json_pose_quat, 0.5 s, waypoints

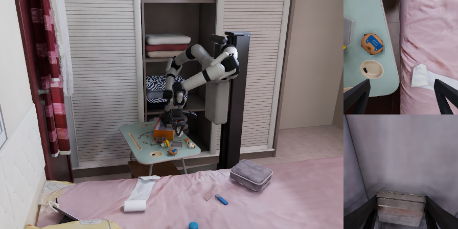R 228 -225 19, -16 -9 -98, 89 -44 -10, 55. L 356 238 183, 1 0 -100, 14 99 0, 79. Camera 927 1695 851, -33 -88 -34, -94 35 0
{"right": {"position": [0.228, -0.225, 0.019], "rotation": [0.003, -0.842, -0.531, 0.093], "gripper": 0.055}, "left": {"position": [0.356, 0.238, 0.183], "rotation": [0.003, 0.073, 0.997, 0.000], "gripper": 0.079}}

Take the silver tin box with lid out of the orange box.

{"right": {"position": [0.235, -0.223, 0.031], "rotation": [0.000, -0.842, -0.531, 0.091], "gripper": 0.015}, "left": {"position": [0.357, 0.238, 0.183], "rotation": [0.004, 0.071, 0.997, 0.000], "gripper": 0.080}}
